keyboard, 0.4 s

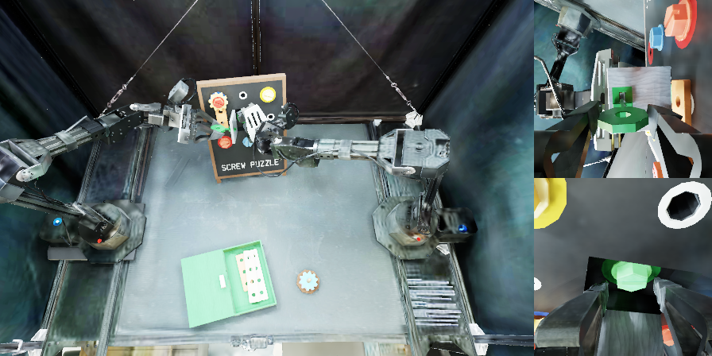R -71 753 573, -45 46 77, 30 89 -35, 38. L -135 718 507, 95 30 2, -14 38 91, 40. Camera 962, 0 90 44, 100 0 0

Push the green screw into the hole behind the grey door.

R> d4 r11 s20 L> x40
